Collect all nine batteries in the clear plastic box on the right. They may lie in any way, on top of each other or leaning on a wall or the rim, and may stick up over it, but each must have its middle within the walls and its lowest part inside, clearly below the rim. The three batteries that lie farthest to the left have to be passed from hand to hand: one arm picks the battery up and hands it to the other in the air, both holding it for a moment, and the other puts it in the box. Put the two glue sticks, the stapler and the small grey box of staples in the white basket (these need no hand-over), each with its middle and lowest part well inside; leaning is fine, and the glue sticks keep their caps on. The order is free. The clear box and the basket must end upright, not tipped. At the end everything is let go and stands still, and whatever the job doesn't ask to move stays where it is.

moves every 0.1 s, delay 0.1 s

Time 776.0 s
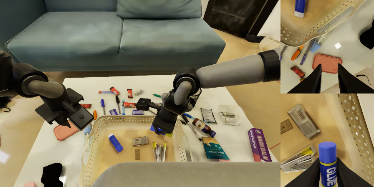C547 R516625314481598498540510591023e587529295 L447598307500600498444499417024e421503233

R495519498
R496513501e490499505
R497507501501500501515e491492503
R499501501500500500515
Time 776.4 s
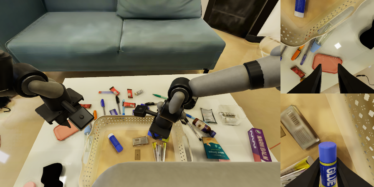C547 R516633312482598497539510591025e584532297 L447598307500600498444499417024e421503233

R496497503501500501512
R498498501
R498499501
R499499501
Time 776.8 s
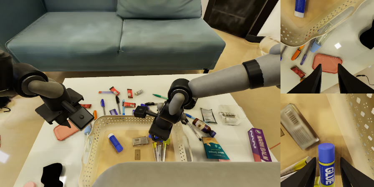C547 R515632313481598498540510591036e584530297 L447598307500600498444499417024e421503233

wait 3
R501491500
R503483500
R505466506500498500500
R508454513501495500500e504459486
R500452538506485501494e496460490
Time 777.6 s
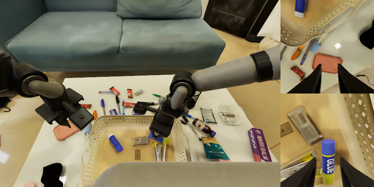C547 R515621315479598496536512593036e583524296 L447598307500600498444499417024e421503233

R494458558510475501494
R489475571512470500495
R485490569511468500500
R482502569511467501500
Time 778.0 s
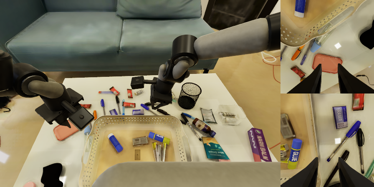C547 R512609338478598502502498600030e579515295 L447598307500600498444499417024e421503233

R482508568511467501500
R484513560509471500500
R484514552508474500500e479535519
R484518535505481500500e481534516
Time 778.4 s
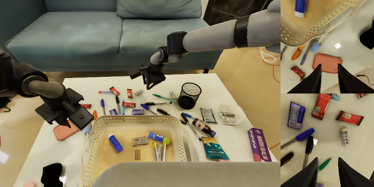C547 R505611369475597508454481587030e569523302 L447598307500600498444499417024e421503233

R488527521502489500500
R492528506500495500500
R492520500
R495508499
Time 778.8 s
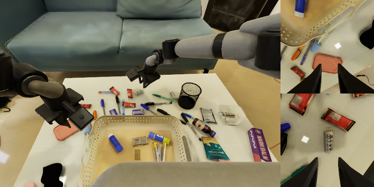C547 R502621374475597506446480582030e563532306 L447598307500600498444499417024e421503233

R498502502
R501500503
R501499502
R499499502
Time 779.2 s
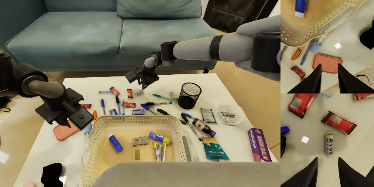C547 R501621374475597507446480582030e563533306 L447598307500600498444499417024e421503233

R500499502
hold
hold
hold
